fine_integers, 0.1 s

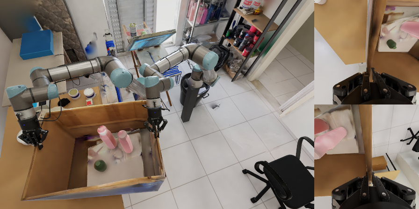R -586 342 412, -64 13 -76, -21 -98 1, 13. L -453 944 430, -59 11 -80, -17 -99 -1, 11. Camera -933 462 1247, 53 -19 -82, -33 -94 0
-58623,34211,41207,-28652,3111,10706,1280,-45269,94365,43042,-29174,2456,9659,1141

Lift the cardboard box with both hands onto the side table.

-58687,37079,40893,-28576,3345,10681,4,-45147,96666,42728,-29131,2571,9741,48
